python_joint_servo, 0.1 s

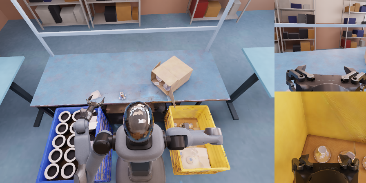R joints -44 28 -56 70 79 16 2, 315 -438 -296, 56 13 -82, 17 -98 -4, 86. L joints 95 -63 -73 -135 -40 34 25, 421 330 250, 94 -26 -23, -27 -96 -1, 103. Camera -197 -2 1298, 53 0 -85, -3 -100 -2
right.servo_j([-0.775, 0.484, -0.975, 1.216, 1.372, 0.281, 0.039])
right.gripper.move(0.086)
left.servo_j([1.664, -1.104, -1.271, -2.356, -0.705, 0.590, 0.437])
left.gripper.move(0.103)

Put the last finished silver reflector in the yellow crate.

right.servo_j([-0.778, 0.473, -0.972, 1.235, 1.369, 0.283, 0.045])
